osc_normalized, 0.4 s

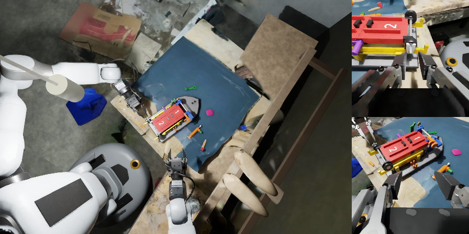R 442 -80 156, 44 63 -64, 83 -56 2, 60. L 407 176 68, 0 -86 -51, -100 0 -1, 23. Camera 463 -40 1087, 8 11 -99, 81 -59 0

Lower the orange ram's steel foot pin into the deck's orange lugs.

[0.046, -0.016, 0.131, -0.149, -0.089, 0.299, 0.24, 0.027, 0.066, 0.164, -0.120, 0.196, 0.203, -0.21]
